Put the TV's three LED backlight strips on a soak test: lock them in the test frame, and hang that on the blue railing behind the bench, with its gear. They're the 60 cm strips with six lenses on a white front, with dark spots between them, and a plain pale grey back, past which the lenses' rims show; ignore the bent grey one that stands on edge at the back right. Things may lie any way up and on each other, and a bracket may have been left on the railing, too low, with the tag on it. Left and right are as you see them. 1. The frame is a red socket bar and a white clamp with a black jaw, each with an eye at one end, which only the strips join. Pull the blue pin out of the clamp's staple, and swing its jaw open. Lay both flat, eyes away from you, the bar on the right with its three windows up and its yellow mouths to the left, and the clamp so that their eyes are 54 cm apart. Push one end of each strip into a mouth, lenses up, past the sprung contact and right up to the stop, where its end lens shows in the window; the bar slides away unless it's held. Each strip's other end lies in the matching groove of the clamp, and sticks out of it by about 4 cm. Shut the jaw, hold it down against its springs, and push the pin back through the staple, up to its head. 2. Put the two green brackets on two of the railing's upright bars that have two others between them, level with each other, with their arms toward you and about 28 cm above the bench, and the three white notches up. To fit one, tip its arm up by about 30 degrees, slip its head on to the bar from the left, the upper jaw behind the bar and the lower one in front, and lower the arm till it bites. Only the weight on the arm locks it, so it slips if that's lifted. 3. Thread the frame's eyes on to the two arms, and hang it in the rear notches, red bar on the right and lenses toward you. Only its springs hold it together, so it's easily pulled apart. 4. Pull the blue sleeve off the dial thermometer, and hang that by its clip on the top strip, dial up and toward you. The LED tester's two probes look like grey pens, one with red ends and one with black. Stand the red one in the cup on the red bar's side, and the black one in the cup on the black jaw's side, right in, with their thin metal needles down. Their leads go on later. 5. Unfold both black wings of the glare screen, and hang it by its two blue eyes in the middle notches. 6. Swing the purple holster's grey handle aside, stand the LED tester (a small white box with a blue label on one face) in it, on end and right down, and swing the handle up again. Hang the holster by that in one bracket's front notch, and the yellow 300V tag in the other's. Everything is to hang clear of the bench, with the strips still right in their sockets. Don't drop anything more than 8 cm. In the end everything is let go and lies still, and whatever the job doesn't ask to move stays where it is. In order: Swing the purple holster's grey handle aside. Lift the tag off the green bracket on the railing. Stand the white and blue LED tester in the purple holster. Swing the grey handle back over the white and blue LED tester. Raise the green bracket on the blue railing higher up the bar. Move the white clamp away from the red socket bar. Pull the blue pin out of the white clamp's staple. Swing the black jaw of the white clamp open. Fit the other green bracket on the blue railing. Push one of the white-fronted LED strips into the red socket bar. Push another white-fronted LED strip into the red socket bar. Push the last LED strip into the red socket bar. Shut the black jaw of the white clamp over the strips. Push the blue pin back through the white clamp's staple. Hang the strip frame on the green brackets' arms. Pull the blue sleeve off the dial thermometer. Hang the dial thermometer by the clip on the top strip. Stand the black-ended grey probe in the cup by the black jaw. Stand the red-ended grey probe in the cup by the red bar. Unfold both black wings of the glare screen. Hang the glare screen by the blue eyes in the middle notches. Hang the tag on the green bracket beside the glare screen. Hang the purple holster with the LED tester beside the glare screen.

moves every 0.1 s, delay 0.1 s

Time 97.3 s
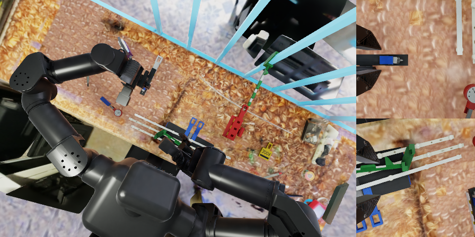C591 R494719216481594527567492574054e571607181 L451732286500600501411499545034e375654271

R491513496499497501500e501516515 L497505495
R491513495498496501500e501517514 L497505495
R490512496498496501500 L497504495
R491509497499497501500 L497503495
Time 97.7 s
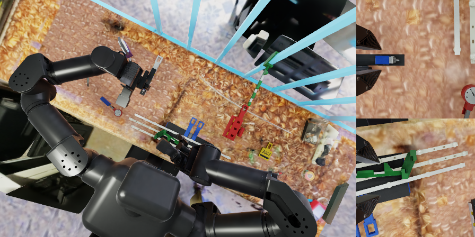C591 R490725213479595524563495578054e570613187 L450734284500600501411499545034e374655270

R493509499 L498504496
R495510500500499501500 L499505497
R496510499 L499505498
R496509499499499501500 L499504498
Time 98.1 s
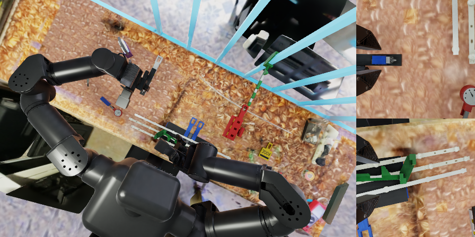C591 R489728213478595523561495579054e570616191 L450735283500600501411499545034e373655270

R496508499 L499503498
R496507500500499501500 L499503498
R496507500 L499503498
R497506500499499500500 L499503498
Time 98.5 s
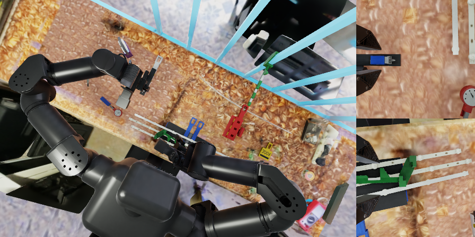C591 R487731213477595523560496580054e569619193 L450736283500600501411499545034e373655270

R497506500 L499503498
R497505500e503512503 L499503498
R497505500e504513502 L499502498
R496504500500499501500 L499502499
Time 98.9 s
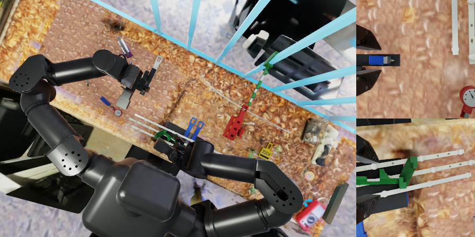C591 R487733212477595522559496581054e569621194 L450736283500600501411499545034e373655269

R497503501 L499502499
R498503500 L498502499
R498503501 L499502499
R498503501 L499502499
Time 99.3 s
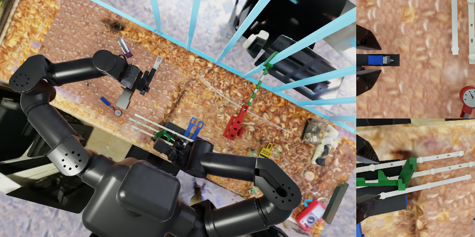C591 R486734212477595521558496581054e569623195 L449737283500600501411499545034e373655269

R498503501 L499502498
R498503501 L499502498
R498503501500499501500 L499502499
R498503501 L499502499
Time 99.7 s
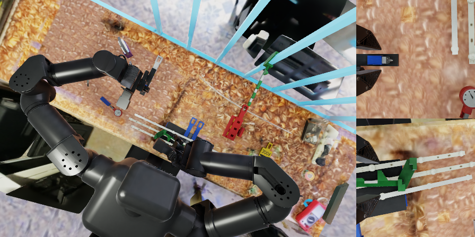C591 R486735212476595521558496581054e569624196 L449737282500600501411499545034e373655269

R499503500 L499502499
R499503500 L499502499
R498503501 L499502499
R498503501 L499502499
